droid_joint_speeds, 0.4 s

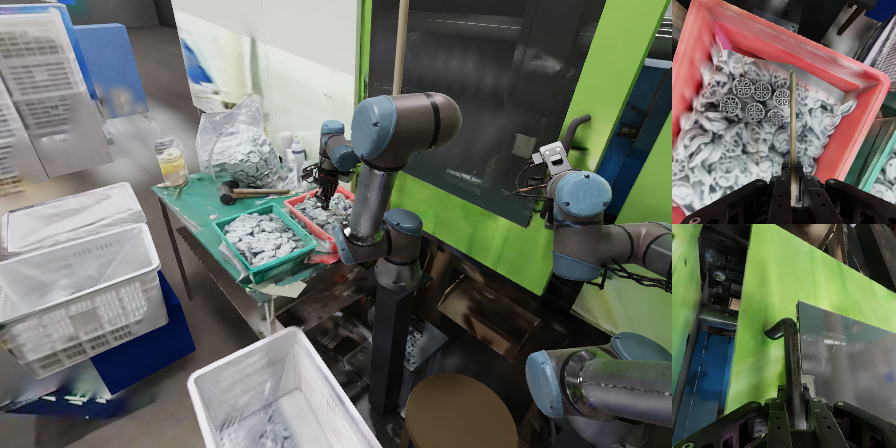R joints 147 -128 143 -169 -117 13, 193 15 399, 82 43 -38, -46 89 0, 19. L joints 158 -110 140 -125 -85 -41, -26 656 122, -4 12 -99, -94 -35 0, 9. Camera -730 -274 823, 52 65 -56, 78 -63 0

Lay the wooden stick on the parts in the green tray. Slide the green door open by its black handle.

[-0.05, 0.11, -0.02, -0.15, 0.21, -0.10, 1.00, 0.19, 0.07, -0.02, -0.09, -0.01, 0.23, 1.00]
